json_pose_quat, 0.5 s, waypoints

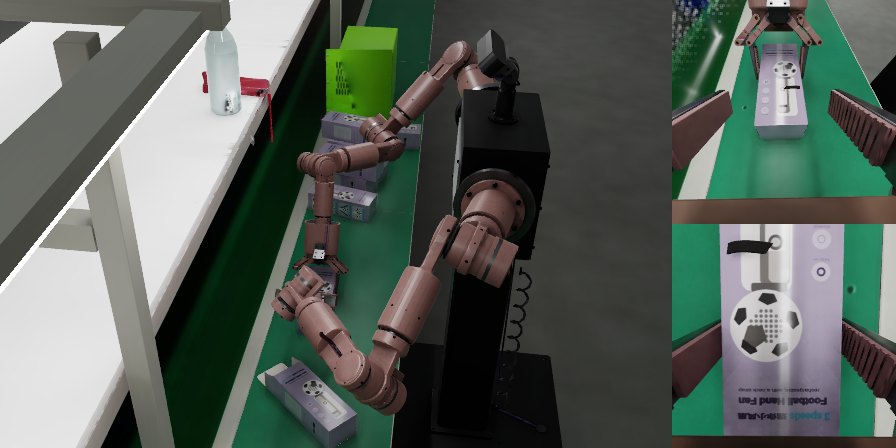R 362 60 40, 0 37 -93, 100 1 1, 80. L 361 189 137, -1 -82 -57, -100 1 0, 80. Camera 114 1551 1291, 11 -82 -56, -99 -14 0
{"right": {"position": [0.362, 0.060, 0.040], "rotation": [0.133, -0.692, -0.696, -0.135], "gripper": 0.080}, "left": {"position": [0.361, 0.189, 0.137], "rotation": [0.330, 0.624, -0.631, 0.323], "gripper": 0.080}}

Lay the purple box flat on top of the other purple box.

{"right": {"position": [0.362, 0.061, 0.041], "rotation": [0.131, -0.692, -0.697, -0.134], "gripper": 0.072}, "left": {"rotation": [0.329, 0.623, -0.632, 0.323], "gripper": 0.081}}
